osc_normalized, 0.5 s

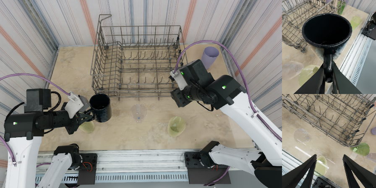R 226 -159 250, 47 23 -85, 54 -84 7, 57. L 139 203 237, 38 -61 -69, -81 -59 8, 13. Camera -113 -6 845, 49 0 -87, -1 -100 -1

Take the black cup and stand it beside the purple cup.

[-0.214, 0.272, 0.031, -0.005, 0.025, 0.340, -0.12, -0.190, -0.381, -0.133, -0.062, -0.010, -0.353, 1.00]
